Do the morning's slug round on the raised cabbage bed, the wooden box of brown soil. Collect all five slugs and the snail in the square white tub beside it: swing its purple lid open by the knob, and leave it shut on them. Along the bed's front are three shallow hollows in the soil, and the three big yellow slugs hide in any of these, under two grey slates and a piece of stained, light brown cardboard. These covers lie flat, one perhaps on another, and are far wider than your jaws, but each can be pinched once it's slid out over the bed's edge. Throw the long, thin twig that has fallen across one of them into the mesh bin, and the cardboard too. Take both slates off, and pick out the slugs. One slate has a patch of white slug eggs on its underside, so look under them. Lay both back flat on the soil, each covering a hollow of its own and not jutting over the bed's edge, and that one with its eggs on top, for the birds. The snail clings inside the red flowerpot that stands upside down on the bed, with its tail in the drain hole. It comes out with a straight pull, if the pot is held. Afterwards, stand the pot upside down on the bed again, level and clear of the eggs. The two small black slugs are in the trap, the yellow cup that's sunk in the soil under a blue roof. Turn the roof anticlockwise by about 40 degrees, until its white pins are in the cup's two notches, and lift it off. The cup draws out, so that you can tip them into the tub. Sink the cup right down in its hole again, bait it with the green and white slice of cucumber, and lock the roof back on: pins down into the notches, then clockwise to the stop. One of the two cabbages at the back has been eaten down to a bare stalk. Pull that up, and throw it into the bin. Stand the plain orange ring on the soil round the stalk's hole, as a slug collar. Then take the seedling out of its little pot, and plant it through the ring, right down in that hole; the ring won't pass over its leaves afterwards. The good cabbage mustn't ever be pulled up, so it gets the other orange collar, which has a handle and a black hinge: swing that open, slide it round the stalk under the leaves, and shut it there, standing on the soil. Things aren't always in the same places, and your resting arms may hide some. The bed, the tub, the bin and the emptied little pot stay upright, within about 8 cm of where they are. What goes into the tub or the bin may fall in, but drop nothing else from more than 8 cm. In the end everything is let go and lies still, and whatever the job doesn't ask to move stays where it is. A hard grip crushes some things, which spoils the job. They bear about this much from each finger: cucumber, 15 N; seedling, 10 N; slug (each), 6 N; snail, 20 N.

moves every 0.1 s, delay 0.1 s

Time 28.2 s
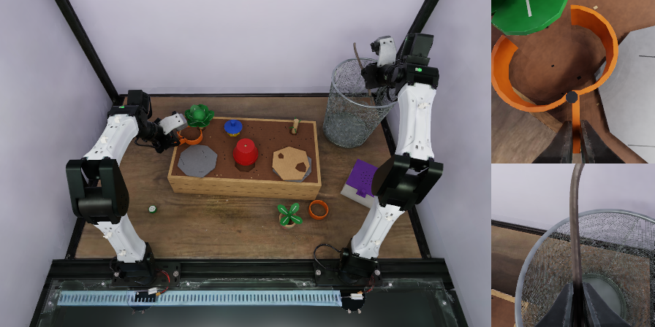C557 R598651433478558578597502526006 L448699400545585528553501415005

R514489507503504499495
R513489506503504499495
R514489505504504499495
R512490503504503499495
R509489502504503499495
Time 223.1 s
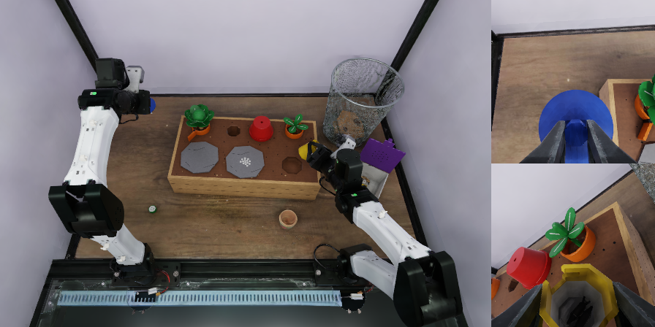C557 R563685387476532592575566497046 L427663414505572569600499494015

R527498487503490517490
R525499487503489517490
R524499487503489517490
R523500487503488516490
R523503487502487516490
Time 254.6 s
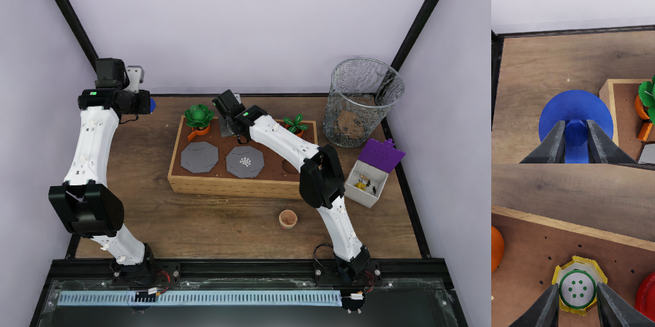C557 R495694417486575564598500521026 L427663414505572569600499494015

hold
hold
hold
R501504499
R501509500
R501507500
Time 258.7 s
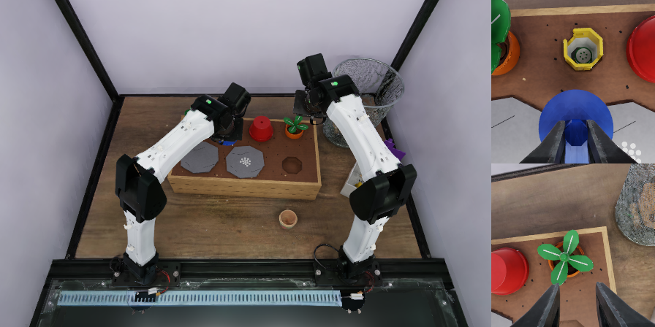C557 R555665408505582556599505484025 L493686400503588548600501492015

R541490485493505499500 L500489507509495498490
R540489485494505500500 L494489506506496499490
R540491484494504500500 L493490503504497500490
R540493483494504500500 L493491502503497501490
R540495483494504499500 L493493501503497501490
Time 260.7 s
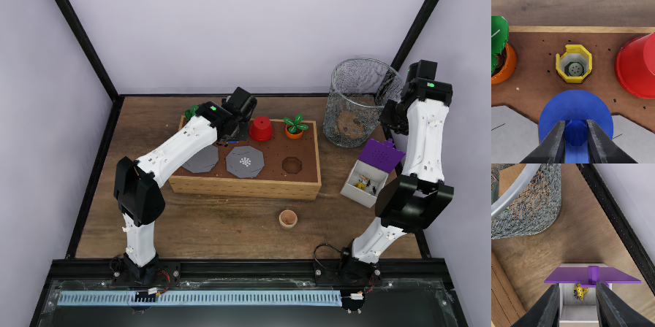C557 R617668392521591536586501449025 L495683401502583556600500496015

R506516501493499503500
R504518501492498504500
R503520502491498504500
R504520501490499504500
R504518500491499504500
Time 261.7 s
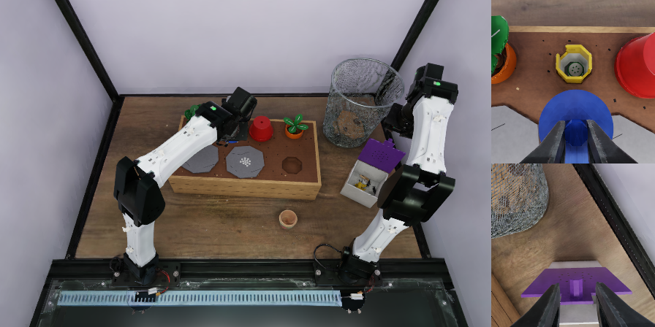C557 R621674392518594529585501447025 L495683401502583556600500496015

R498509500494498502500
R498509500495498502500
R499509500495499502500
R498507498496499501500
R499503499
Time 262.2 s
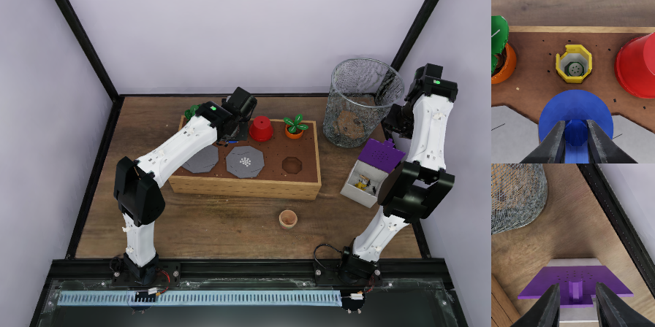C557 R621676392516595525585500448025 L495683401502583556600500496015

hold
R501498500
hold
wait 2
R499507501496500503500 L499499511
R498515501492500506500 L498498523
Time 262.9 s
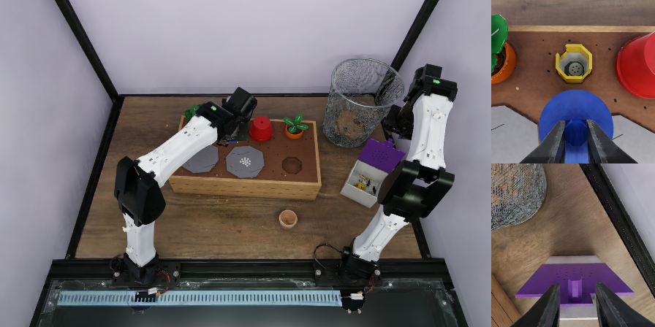C557 R621676392515596524586499448024 L495684401502583556600500496015

R499519501490500507500 L497499533
R498522499489500507500 L495500536
R498517497492500505500 L497501533
R498511496496500503500 L501499531500503500490
R499505496 L505506523500504500490
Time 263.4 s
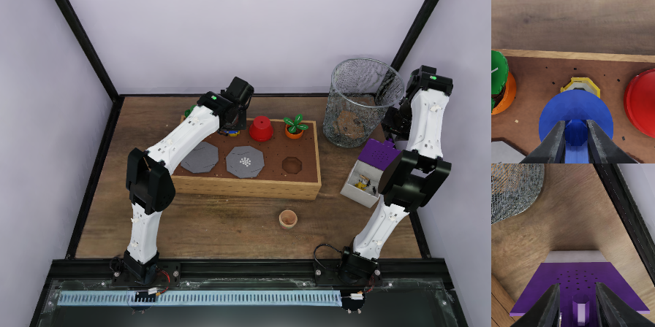C557 R621682393509598515586499449024 L494686414501583556600499499015

R499503496 L505514514500504501490
R499503496 L503512505499503501490
R499503496 L503506503
R499503497 L502503502
R499503497 L502500502
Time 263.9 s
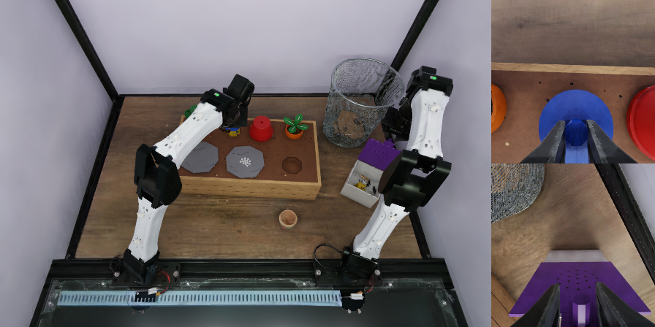C557 R621683393509599514586500449024 L494690418501583555600500498015

R499503497499501500486 L502500502
R499501497500501500486
R500499499500501500491
R500497500
R500497500
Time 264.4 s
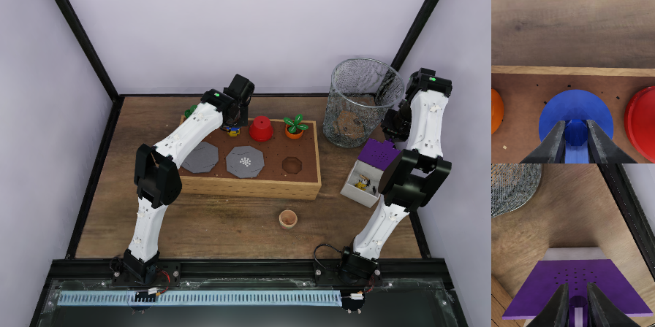C557 R621684393508599513586500448012 L495690419503583556600499497015

R500498500
R500498500 L499503500
R500498500 L499506500
R500498500 L499508500
R500498500 L499506500
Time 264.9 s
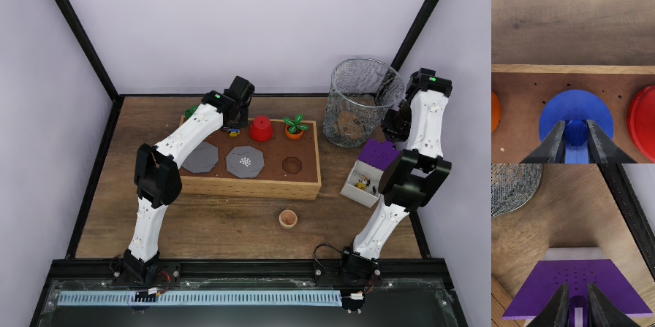C557 R621684393508599513586500448012 L495692419502584555600500496015

R492500492504500498500 L500503501
R485503484508500496500 L500503501
R482505478514500492500 L499504499
R483507477517500489500 L499507498
R487509483519501487500 L499506498
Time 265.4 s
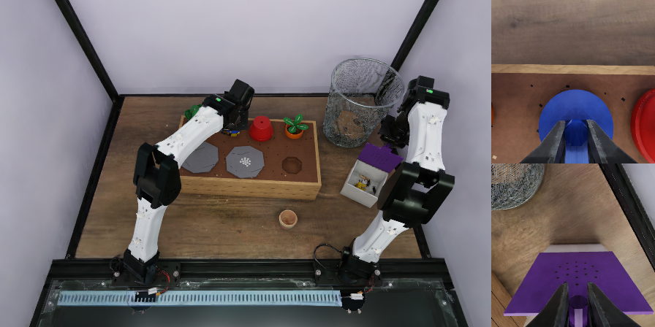C557 R617684386512597522586501448012 L495695420503583556600499496015

R492508490522501485500 L499506498
R494507492523501485500 L499506498
R495507493524501484500 L499506498
R495506493524502484500 L499506498499506501490
R496505493524502484500 L500505498499512501490
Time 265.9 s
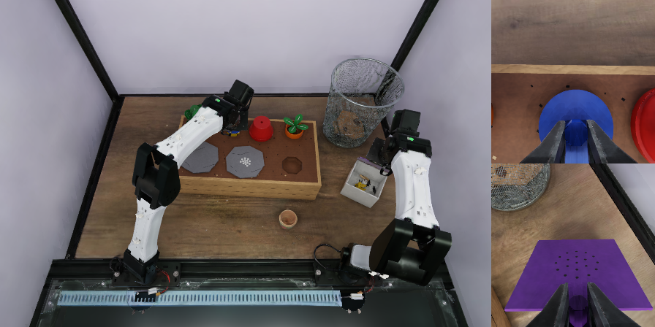C557 R611687375526585546586502449012 L495695420503582557600499495015

R496506492524502484500 L500505498499517501490
R496506491524503485500 L499505498499519501490
R496507490519503488500 L500505498498521501490
R496508490513503492500 L501505497498522501490
R496511491508504495500 L501505497498522501490
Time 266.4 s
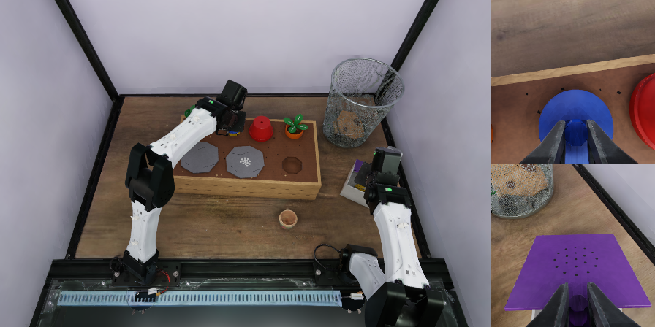C557 R606693367536567565587501451012 L495695420514582556597499477015

R495516490505504496500 L501505497499522501490
R495523489503503497500 L501505497499522501490
R494528488501503499500 L501505497499522501490
R495530491 L501505497499522501490
R496528493 L500505497499522501490
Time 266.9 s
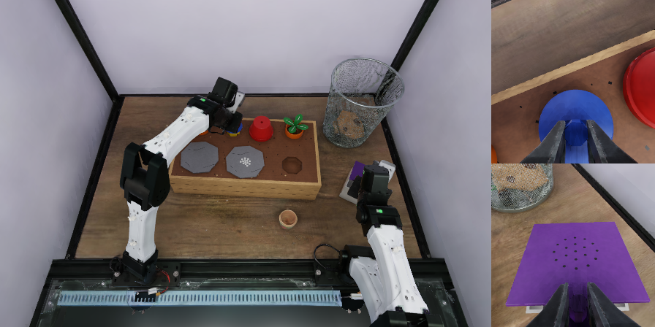C557 R603699362539562569587501450012 L495695419527582550589499454015

R498527497 L501505497500522502490
R499523500 L501505496500522502490
R501513503502502498500 L502505496499523502490
R502505504503502498500 L502505497499523501490
R502500505503502498500 L502505497498523501490
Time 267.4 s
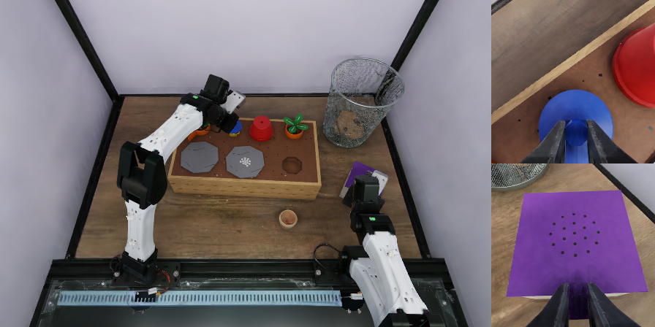C557 R601708359539564567586501449012 L495695419538582543575500434015

R502499505503502498500 L501505497498522501490
R502499505503502498516 L501505497499517502490
R502499505503502498516 L501505497499511502490
R502499505502501498512 L501505497499506501490
R502501503 L500505498498503501490
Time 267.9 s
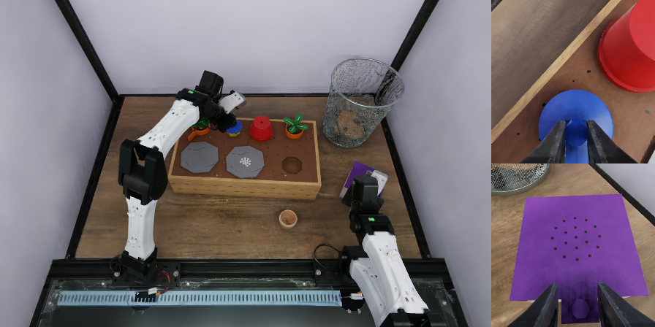C557 R601708360540561568586501449027 L495695419546582535560501420015

R502502501 L500505498498502501490
R501502499 L500505498498502501490
L500505498
L500505498
R500487498 L500505498
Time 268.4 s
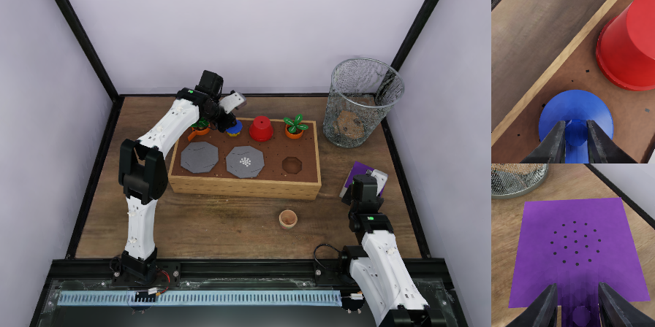C557 R602708361541561568585501448028 L495694419546582534559501419015

R500473498 L500505498
R498461493497497501500 L500504498
R496453489497494501500 L500504498
R494456482494491502500 L500504498
R492464477491489502500 L500504498
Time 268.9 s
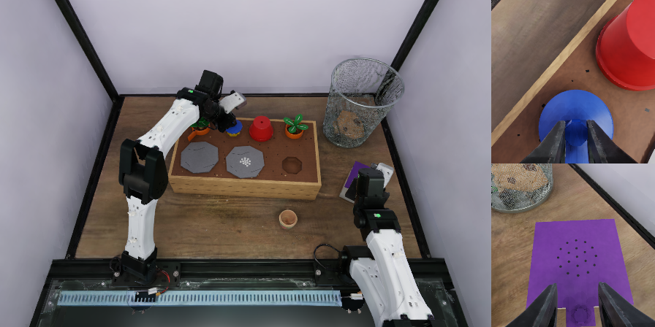C557 R602696360540559570586502449028 L495695419546582534559501419015

R490467475489487502500 L500504498
R487467474489486503500 L500504498
R486469475490485503532 L500504498
R486473477491486503532 L500504498
R486479480491487503521 L500504498
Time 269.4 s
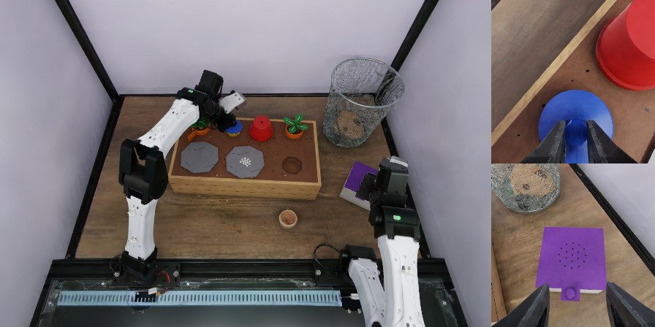C557 R601680353533564570590501456049 L495695419546582534559501419015

R487489485492489502500 L500504498
R488491488493490502500 L500504498
R489492490494491502500 L500504498
R491489491495492502500 L500504498
R492487492497493502500 L500504498
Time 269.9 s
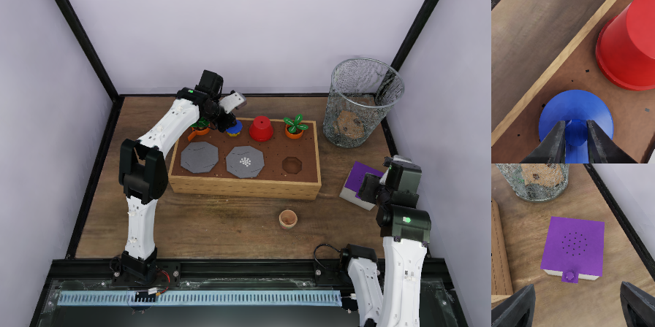C557 R599675349527568568593499463060 L495695419546582534559501419015

R492489493497493502500 L500504498
R492490493497493502500 L500504498
R491489494497493502500 L500504498
R492489495498493502500 L500504498
R492492496498494502500 L500504498
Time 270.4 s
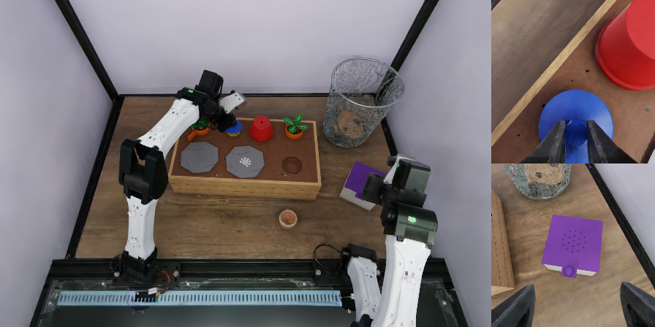C557 R599672347525570567594499466060 L495695419546582534558501419015

R493495497499495502500 L500504498
R492496498499495502500 L500504498
R493496498499495502500 L500504498
R493495499499496502500 L500504498
R494495499500496502500 L500504498
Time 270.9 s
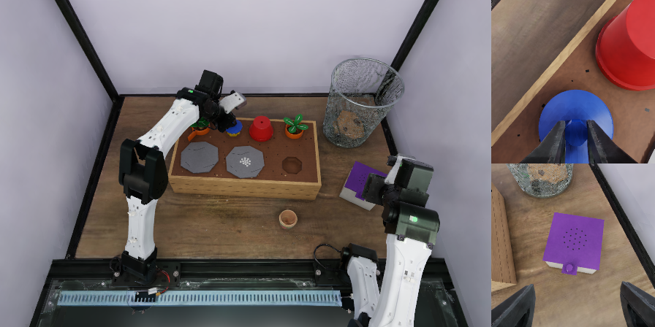C557 R598671346523571567595499468060 L495695419546582534558501419015

R495496499500497501500 L500504498
R497498499 L500504498
R498499499 L500504498
L500504498
L500504498
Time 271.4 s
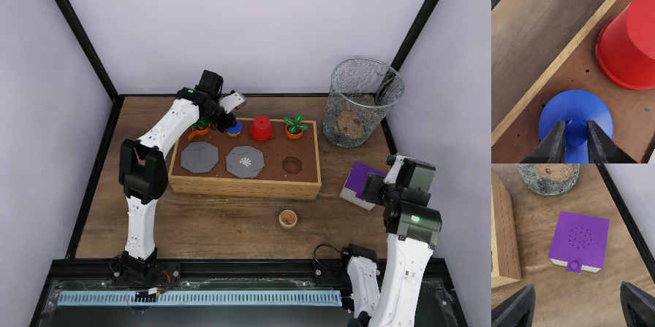C557 R597670346521571567596500471060 L495695419546582534558501419015

L500504498
L500504498
L500501498498498501515
L500498498498496500515
L500498498498496500514
L500494499500496500500
L499494499500496500500
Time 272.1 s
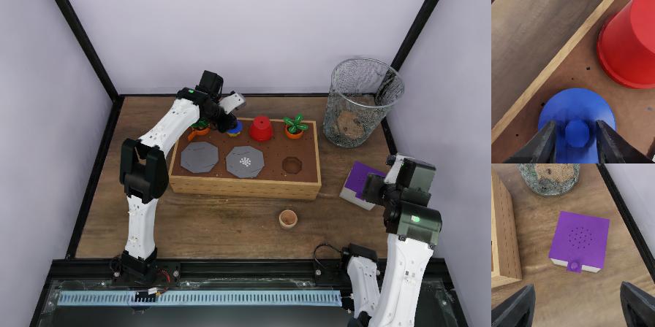C557 R597670346520571567596500471060 L495696419546583533558500419028

L499494499500496500500
L494481495500496500500
L488468490500496500500
L480460483500494500500
L475451480503492498500
L468448476507488496500
L462448472509484495500
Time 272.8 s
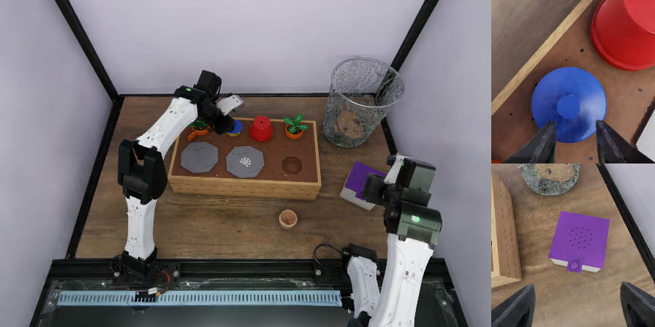C557 R597670346520571567596500471060 L491694414543586529560497420028

L461453471510481495500
L464457477512480494500
L465462480513479494532
L465465481513478494532
L464464482513478493521
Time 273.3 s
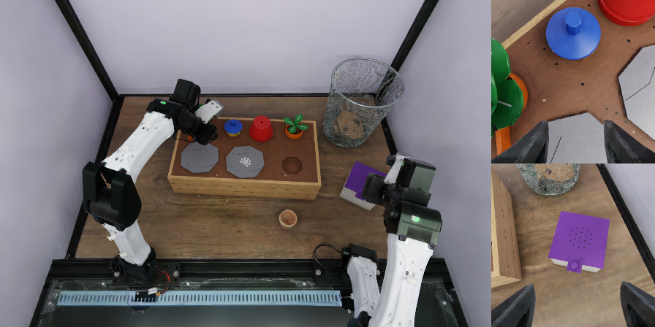C557 R597670346520571567596500471060 L477687400537585538573499431049

L464463482514478493500
L463464481513478493500
L463466480513478494500
L463467480512478494500
L463470479512478494500
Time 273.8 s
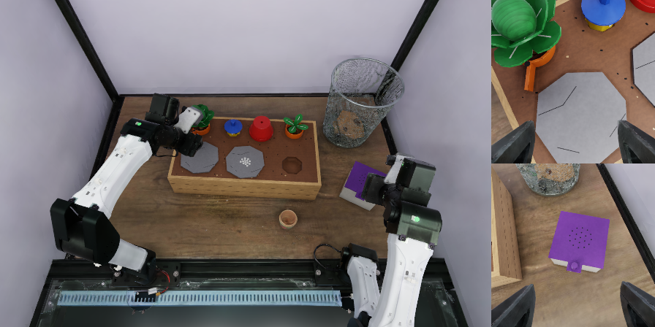C557 R597670346520571567596500471060 L464681389530581551586501448060

L464472480511479494500
L467475481510481495500
L472478484509483495500
L480483489507487496500
L483487490506489497500
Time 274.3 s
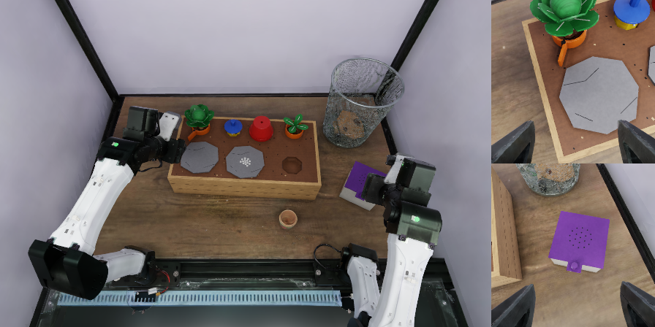C557 R597670346520571567596500471060 L453675381523575562594501465060

L485487492505490497500
L484487491506490497500
L485486491506490497500
L486486492506491497500
L487487493506491497500
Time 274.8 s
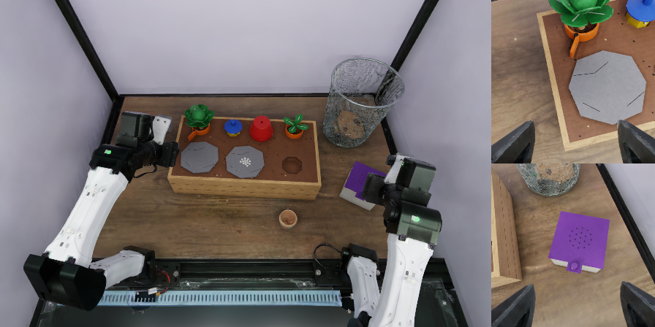C557 R597670346520571567596500471060 L449674378519575564596501471060

L487488494506492497500
L488488493506492497500
L490488495506493498500
L493488497506494498500
L494489498505494498500
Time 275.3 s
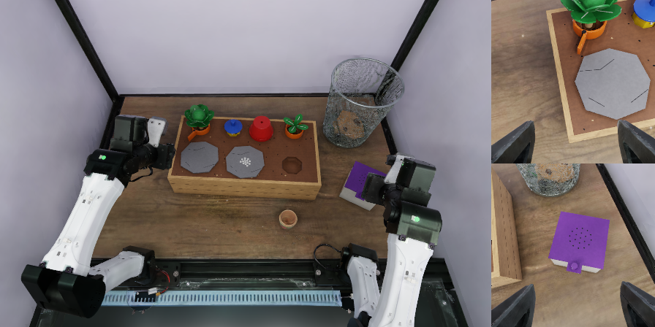C557 R597670346520571567596500471060 L446673376517574565597500475060

L495490499505495498500
L495490499505495498500
L496489500505495497500
L496490500505496498500
L498492501504497498500
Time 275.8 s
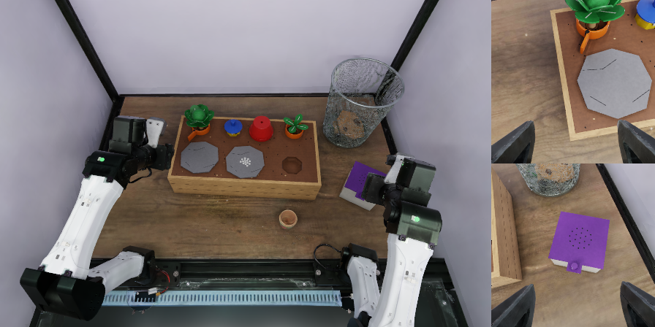C557 R597670346521571567596500471060 L446672375516573567597500477060

L498495503503498499500
L499497504
L500498504
L501499502
hold
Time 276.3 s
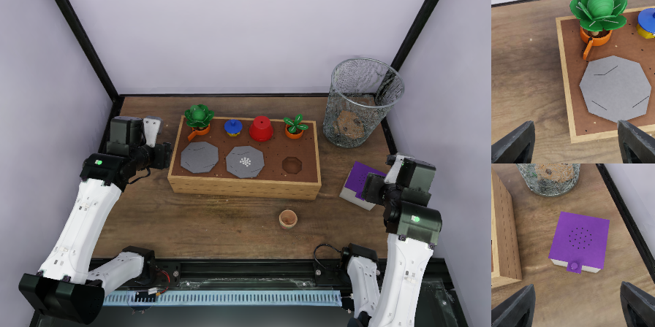C557 R597670346521571567596500471060 L445670375515571569598499480060

hold
hold
hold
hold
hold
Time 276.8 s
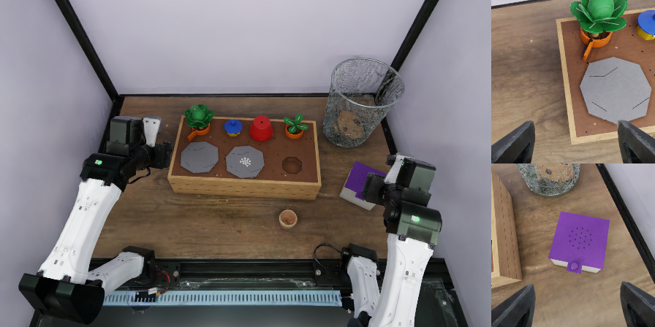C557 R597670346521571567596500471060 L445670376515570570598499480060

hold
hold
hold
hold
hold
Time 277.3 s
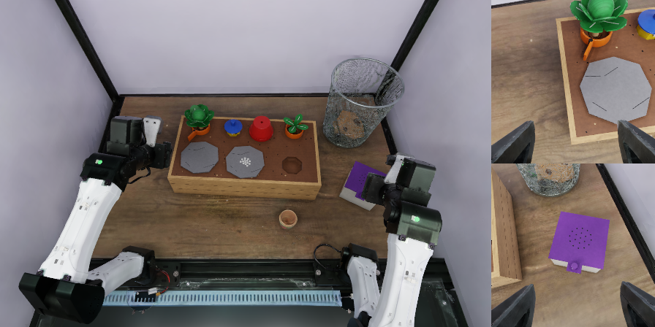C557 R597670346521571567596500471060 L445670376515571569598499480060

hold
hold
hold
hold
hold
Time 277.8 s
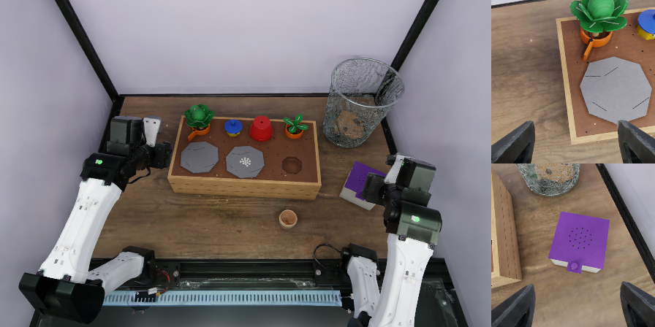C557 R597670346521571567596500471060 L445670376515571569598499480060

done
